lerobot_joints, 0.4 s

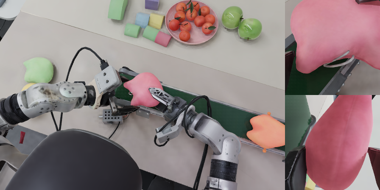R joints -29 -27 6 11 -55 -65 22, 292 -7 143, 32 91 -25, 9 23 97, 50. L joints -27 66 -22 -34 -75 41 1, 271 54 151, 50 -69 -53, -76 -64 11, 84. Camera 73 -52 733, 33 12 -94, 34 -94 0
{"right_j1.pos": -29.4, "right_j2.pos": -26.5, "right_j3.pos": 5.9, "right_j4.pos": 11.4, "right_j5.pos": -54.9, "right_j6.pos": -65.1, "right_j7.pos": 21.9, "right_grip.pos": 59, "left_j1.pos": -26.7, "left_j2.pos": 65.7, "left_j3.pos": -22.4, "left_j4.pos": -34.4, "left_j5.pos": -74.7, "left_j6.pos": 40.8, "left_j7.pos": 0.6, "left_grip.pos": 99}

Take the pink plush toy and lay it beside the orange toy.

{"right_j1.pos": -29.4, "right_j2.pos": -26.6, "right_j3.pos": 5.9, "right_j4.pos": 11.3, "right_j5.pos": -54.9, "right_j6.pos": -65.5, "right_j7.pos": 21.7, "right_grip.pos": 26, "left_j1.pos": -25.0, "left_j2.pos": 67.6, "left_j3.pos": -20.8, "left_j4.pos": -35.2, "left_j5.pos": -75.5, "left_j6.pos": 39.8, "left_j7.pos": -0.8, "left_grip.pos": 100}
